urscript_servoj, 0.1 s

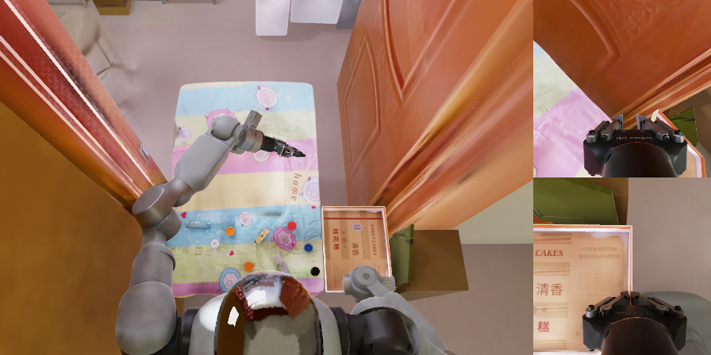R joints -103 41 12 120 119 37 69, 130 -334 -17, 0 -18 -98, -100 1 0, 3. L joints 14 -79 33 -39 -54 40 48, 578 -137 132, 0 -84 -55, -68 -40 62, 24. Camera 14 11 1418, 35 -2 -94, -1 -100 2
servoj([-1.7969, 0.7235, 0.2031, 2.0994, 2.0686, 0.6401, 1.2081]) # right
rq_move(247) # right
servoj([0.2445, -1.3728, 0.5841, -0.6890, -0.9424, 0.6927, 0.8379]) # left
rq_move(196) # left

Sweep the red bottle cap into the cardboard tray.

servoj([-1.8028, 0.7505, 0.2156, 2.0883, 2.0406, 0.6160, 1.2183]) # right
rq_move(255) # right
servoj([0.1702, -1.3782, 0.7334, -0.8105, -0.8043, 0.7158, 0.8435]) # left
rq_move(198) # left
